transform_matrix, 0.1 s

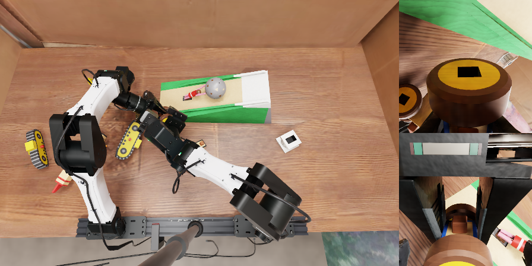R 357 85 124, 80 26 -54, 58 -58 58, 86. L 376 92 101, -18 -80 -57, 59 -55 59, 31. Camera 53 -33 850, 33 0 -95, -1 -100 0
right matrix: 0.165 0.579 0.798 0.357 0.776 -0.575 0.257 0.085 0.608 0.577 -0.545 0.124; gripper: 0.086
left matrix: 0.786 0.592 -0.180 0.376 0.234 -0.554 -0.799 0.092 -0.572 0.586 -0.574 0.101; gripper: 0.031

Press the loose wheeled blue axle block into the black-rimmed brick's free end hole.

right matrix: 0.175 0.589 0.789 0.351 0.791 -0.561 0.243 0.080 0.586 0.581 -0.565 0.115; gripper: 0.088
left gripper: 0.000
